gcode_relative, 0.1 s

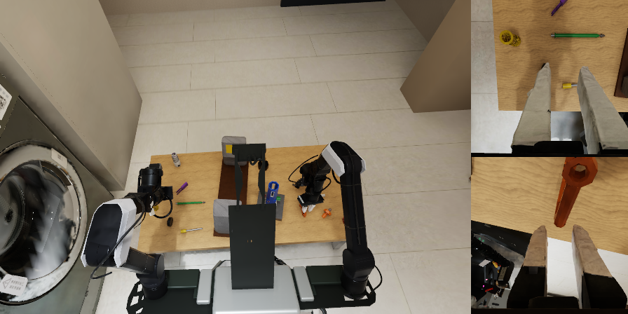R 262 -256 328, -29 10 -95, 20 -97 -16, 21. L 270 327 547, 58 1 -81, 3 -100 0, 25. Camera -189 39 1439, 56 1 -83, -3 -100 -3

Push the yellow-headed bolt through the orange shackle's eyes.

T1 G91 G1 X-1.9 Y-2.9 Z3.6 A4.6 B-1.0 C4.8 S21.7
T2 G91 G1 X0.0 Y0.0 Z0.0 A0.0 B0.0 C0.0 S24.4
